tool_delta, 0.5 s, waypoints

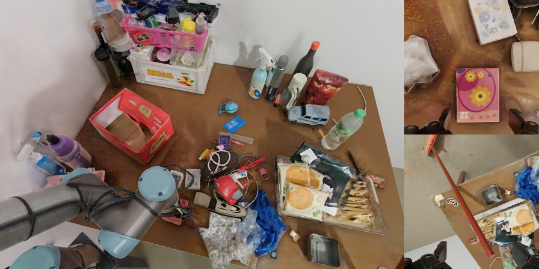R 388 375 -105, 28 88 38, -80 -1 61, 88. L -99 769 154, 0 100 -1, 95 0 -33, 80. Camera 809, 0 86 52, 100 0 0

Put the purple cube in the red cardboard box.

R500500500500500500501 L500500438500500500501
